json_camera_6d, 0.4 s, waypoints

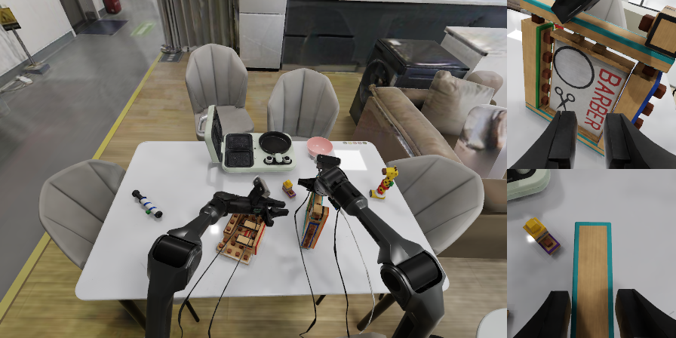R 228 66 850, 11 16 98, 97 21 -14, 30. L 99 134 843, 93 12 35, 22 58 -79, 17. Camera 875, 2 -69 -73
{"right": {"position": [0.228, 0.066, 0.850], "rotation": [0.226, -0.965, 0.135, 0.968, 0.207, -0.142], "gripper": 0.030}, "left": {"position": [0.099, 0.134, 0.843], "rotation": [0.295, -0.809, -0.508, 0.220, 0.575, -0.788], "gripper": 0.017}}

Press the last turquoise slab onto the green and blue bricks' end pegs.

{"right": {"position": [0.227, 0.074, 0.858], "rotation": [0.223, -0.964, 0.142, 0.968, 0.203, -0.146], "gripper": 0.017}, "left": {"position": [0.099, 0.134, 0.843], "rotation": [0.296, -0.809, -0.508, 0.220, 0.575, -0.788], "gripper": 0.017}}
